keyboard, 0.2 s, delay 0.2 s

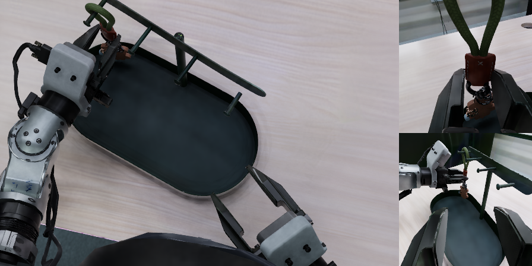R 40 600 62, -58 18 79, 80 0 59, 42. L -122 701 270, 45 20 87, 87 13 -48, 23. Camera 807, 0 98 20, 100 0 0

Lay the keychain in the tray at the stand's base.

L> a3 r4 s4 x23
